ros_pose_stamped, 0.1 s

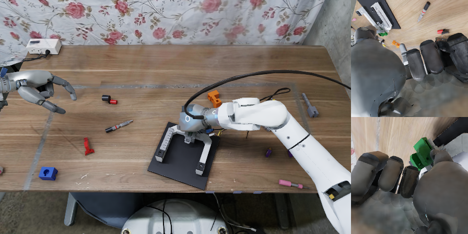R 506 -66 75, 49 -15 -86, -37 -93 -5, 23, tips -50 -137 238, -49 -170 238, -18 -133 139, 0 -134 138, 15 -145 126. L 477 321 254, -37 -58 -73, 92 -14 -35, 56, tips -68 131 222, -70 199 222, -27 150 121, -12 153 121, 8 162 108. Camera 32 1 866, 55 -1 -84, -1 -100 0
right_pose: {position: {x: 0.5055, y: -0.0656, z: 0.0747}, orientation: {x: 0.945, y: -0.191, z: 0.265, w: 0.026}}
right_gripper: {position: 0.0231}
right_thumb: {thumb_x: -0.0498, thumb_y: -0.1373, thumb_z: 0.2379}
right_index: {index_x: -0.0491, index_y: -0.1703, index_z: 0.2380}
right_middle: {middle_x: -0.0181, middle_y: -0.1334, middle_z: 0.1395}
right_ring: {ring_x: 0.0003, ring_y: -0.1338, ring_z: 0.1377}
right_little: {little_x: 0.0150, little_y: -0.1446, little_z: 0.1258}
left_pose: {position: {x: 0.4774, y: 0.3207, z: 0.2540}, orientation: {x: 0.666, y: 0.649, z: -0.358, w: 0.084}}
left_gripper: {position: 0.0560}
left_thumb: {thumb_x: -0.0681, thumb_y: 0.1312, thumb_z: 0.2216}
left_index: {index_x: -0.0699, index_y: 0.1994, index_z: 0.2218}
left_middle: {middle_x: -0.0274, middle_y: 0.1497, middle_z: 0.1209}
left_ring: {ring_x: -0.0117, ring_y: 0.1528, ring_z: 0.1209}
left_little: {little_x: 0.0077, little_y: 0.1623, little_z: 0.1082}

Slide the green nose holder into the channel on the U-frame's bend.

right_pose: {position: {x: 0.4983, y: -0.0626, z: 0.0747}, orientation: {x: 0.945, y: -0.190, z: 0.265, w: 0.025}}
right_gripper: {position: 0.0000}
right_index: {index_x: -0.0490, index_y: -0.1702, index_z: 0.2380}
right_little: {little_x: 0.0149, little_y: -0.1447, little_z: 0.1258}
left_pose: {position: {x: 0.4775, y: 0.3209, z: 0.2542}, orientation: {x: 0.666, y: 0.649, z: -0.358, w: 0.084}}
left_gripper: {position: 0.0582}
left_thumb: {thumb_x: -0.0680, thumb_y: 0.1316, thumb_z: 0.2216}
left_index: {index_x: -0.0698, index_y: 0.1993, index_z: 0.2218}
